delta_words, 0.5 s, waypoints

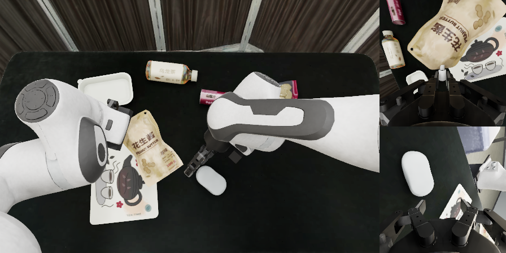R 17 766 177, -49 75 -44, -49 -65 -58, 74. L -200 665 257, 8 97 24, -30 25 -92, 15. Camera 857, 0 93 37, 100 0 0

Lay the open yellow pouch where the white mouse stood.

R left 32 up 66 away 58 tipnear 11 cw 4 tipleft 20 L right 0 close 15
